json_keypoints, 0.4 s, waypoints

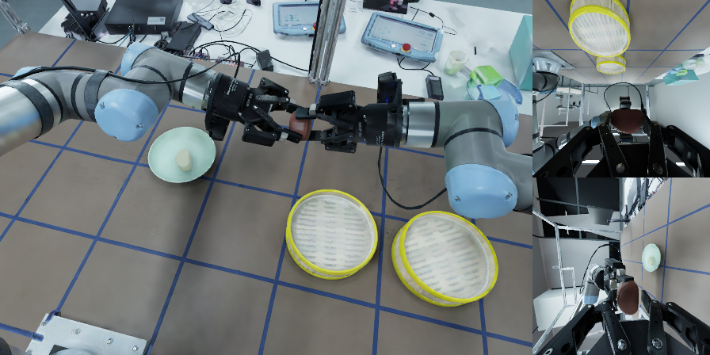R 538 6 329, 0 96 -27, 1 -27 -96, 60. L 539 14 326, 0 -96 -26, 100 0 -1, 60. Camera 154 -10 785, 49 11 -87, 23 -97 1
{"right": {"points": [538.4, -109.2, 360.6, 537.7, 17.1, 366.9, 538.8, -4.2, 290.1]}, "left": {"points": [538.2, 129.6, 357.5, 578.6, 14.0, 325.9, 498.6, 13.7, 326.3]}}

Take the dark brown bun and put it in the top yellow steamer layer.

{"right": {"points": [538.0, -104.0, 358.6, 537.4, 19.2, 353.5, 538.0, 3.8, 298.7]}, "left": {"points": [538.2, 129.6, 357.2, 578.8, 14.0, 325.6, 498.3, 13.6, 326.2]}}
